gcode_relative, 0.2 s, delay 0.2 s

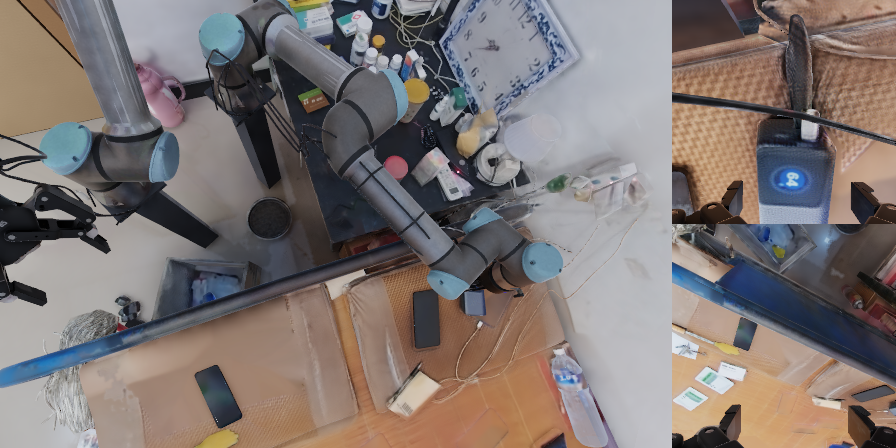R 371 -278 614, 49 -2 -87, 1 100 -1, 87. L 946 264 160, 13 -5 -99, 66 75 5, 88. Camera 623 -97 1041, -12 24 -96, 73 68 8

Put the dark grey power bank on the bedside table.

T2 G91 G1 X0.5 Y-0.2 Z-4.1
